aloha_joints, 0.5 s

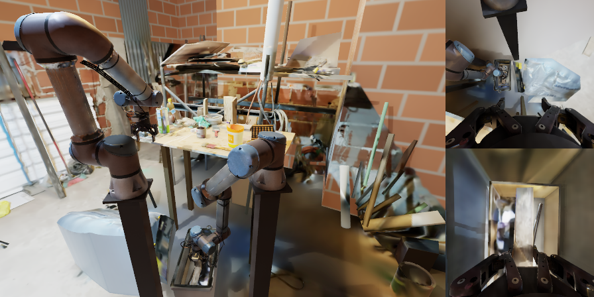R joints 127 47 39 -177 -91 49, 256 50 122, 3 -1 -100, 19 98 0, 47. L joints 70 -97 136 -128 -90 -8, 377 311 1002, 0 0 -100, 19 98 0, 87. Camera -806 -23 1443, 92 -9 -39, -10 -100 -1
[1.230, -1.695, 2.367, -2.234, -1.570, -0.142, 0.99, 2.222, 0.826, 0.679, -3.095, -1.589, 0.851, 0.54]

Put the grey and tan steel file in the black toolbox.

[1.230, -1.695, 2.367, -2.234, -1.570, -0.142, 0.99, 2.212, 0.901, 0.527, -2.995, -1.569, 0.841, 0.09]
